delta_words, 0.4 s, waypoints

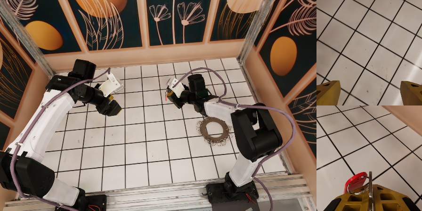R 33 740 532, -69 51 51, 51 -16 84, 1. L -191 633 416, 44 85 29, 59 -3 -81, 59. Camera 860, -2 84 54, 100 3 0

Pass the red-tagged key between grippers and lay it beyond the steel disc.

R right 55 down 25 away 16 tipnear 4 ccw 7 tipright 21 close 1 L left 34 away 6 tipaway 9 ccw 13 tipright 8 open 1
